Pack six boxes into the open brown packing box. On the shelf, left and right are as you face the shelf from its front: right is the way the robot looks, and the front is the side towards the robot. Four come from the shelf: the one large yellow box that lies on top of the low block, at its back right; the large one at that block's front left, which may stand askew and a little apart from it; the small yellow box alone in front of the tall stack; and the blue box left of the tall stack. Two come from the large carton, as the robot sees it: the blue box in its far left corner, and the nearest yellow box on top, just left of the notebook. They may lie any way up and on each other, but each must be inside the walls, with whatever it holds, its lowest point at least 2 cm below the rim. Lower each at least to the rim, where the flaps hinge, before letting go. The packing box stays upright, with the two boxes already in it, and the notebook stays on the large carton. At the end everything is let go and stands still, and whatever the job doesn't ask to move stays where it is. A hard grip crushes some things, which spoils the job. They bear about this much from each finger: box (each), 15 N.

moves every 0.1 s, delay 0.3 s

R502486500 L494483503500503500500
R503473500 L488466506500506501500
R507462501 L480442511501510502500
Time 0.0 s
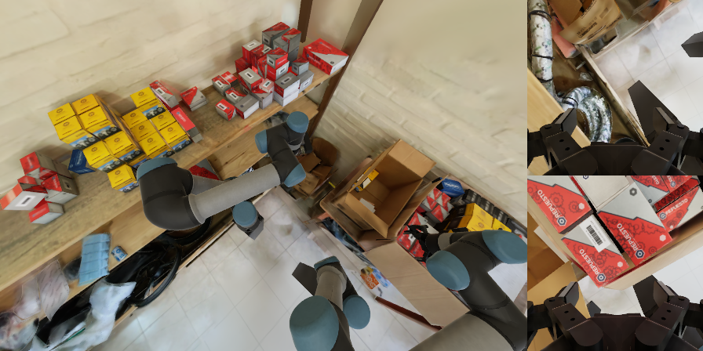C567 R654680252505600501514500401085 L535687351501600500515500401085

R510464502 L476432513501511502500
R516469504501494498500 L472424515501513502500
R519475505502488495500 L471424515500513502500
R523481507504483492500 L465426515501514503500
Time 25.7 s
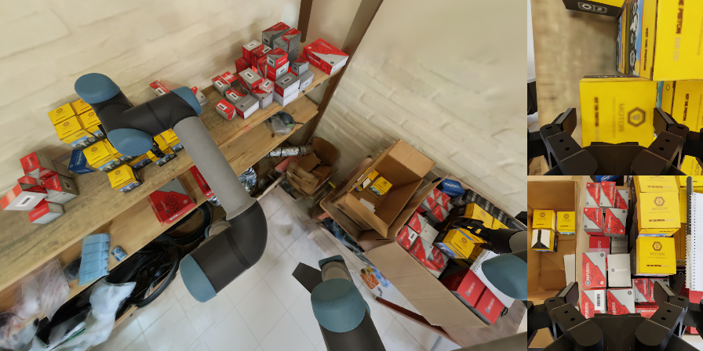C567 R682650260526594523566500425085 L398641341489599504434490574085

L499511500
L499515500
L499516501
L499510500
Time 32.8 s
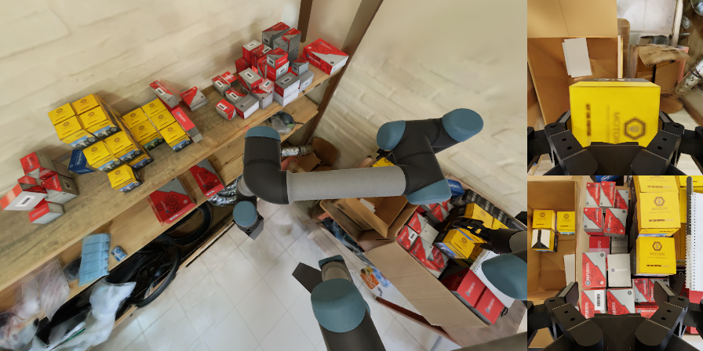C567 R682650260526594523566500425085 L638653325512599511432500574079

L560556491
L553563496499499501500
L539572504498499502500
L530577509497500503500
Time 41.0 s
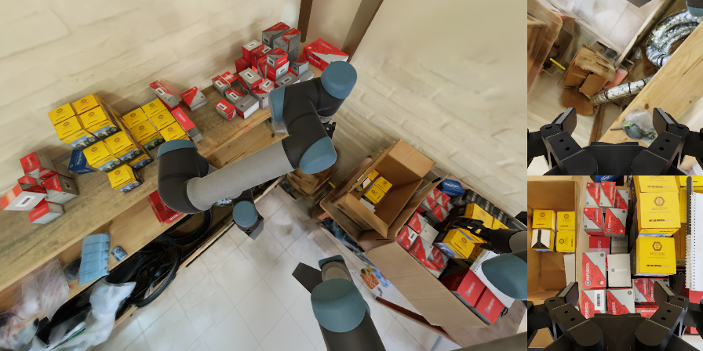C567 R682650260526594523566500425085 L542634354503598521402499519085

L416490500500488500500
L416490497500488500500
L417491493500489500500
L418491490500489500500
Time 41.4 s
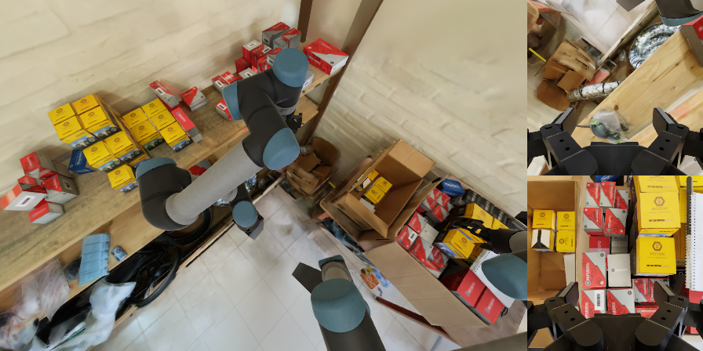C567 R682650260526594523566500425085 L515630356501598522400499507085

L418492487501489500500
L418493485500488500500
L418494482500488500500
L419495480500488500500
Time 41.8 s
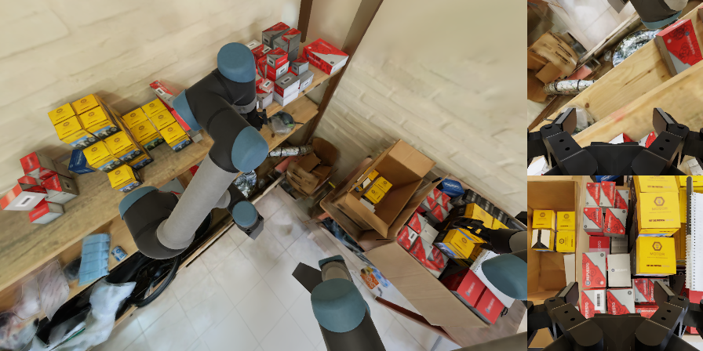C567 R682650260526594523566500425085 L482626353497597522400499491085

L420495477501488500500
L420496476501487500500
L421497473500488500500
L422499471500489500500
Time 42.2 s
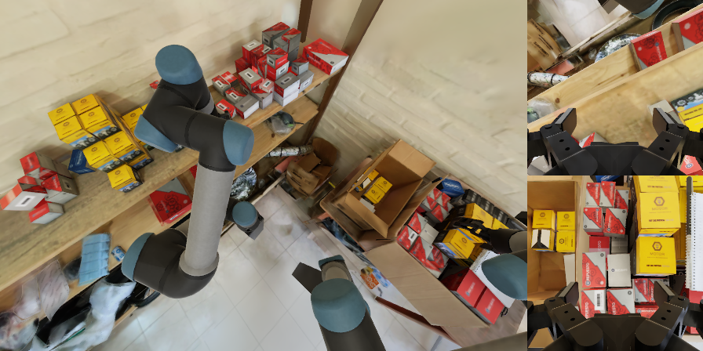C567 R682650260526594523566500425085 L456624346494597522403499478085

L424500466500490500500
L425502463500489500500
L428503458500489500500
L429504455500489500500
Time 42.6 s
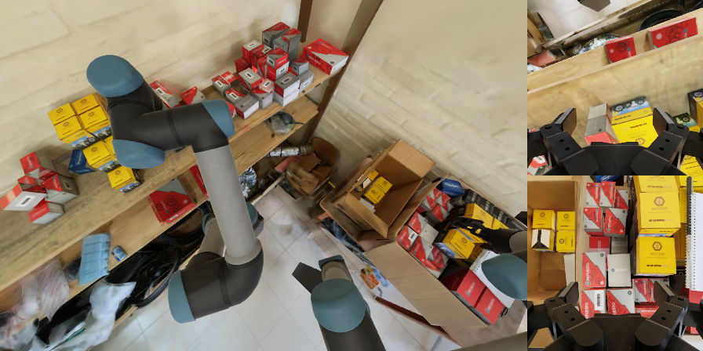C567 R682650260526594523566500425085 L428623336491597522407499464085

L432506454501490499500
L434507455501490499500
L439511462501491500500
L443514468500492500500
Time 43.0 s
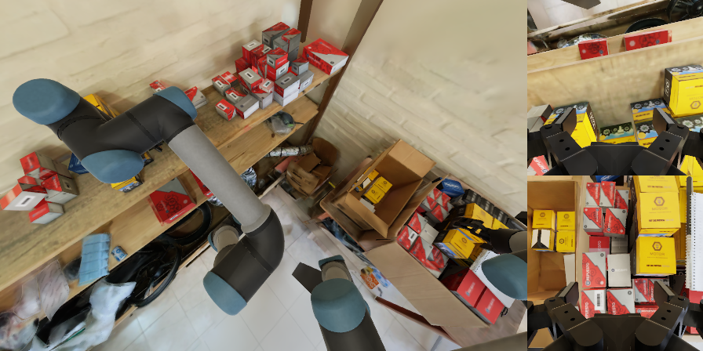C567 R682650260526594523566500425085 L402624321488597521413499451085

L452521483500495500500
L457525493
L475518501
L488509500
